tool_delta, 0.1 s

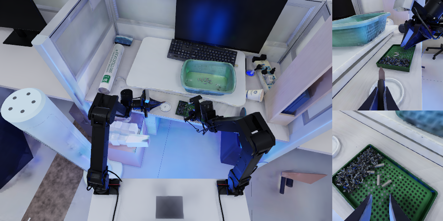R 165 895 530, -32 66 68, 91 2 41, 24. L -26 880 569, 98 10 14, 14 7 -99, 11. Camera 873, 2 86 51, 100 -2 0

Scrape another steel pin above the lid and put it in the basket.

R499497501501500499499 L500500500500500500489
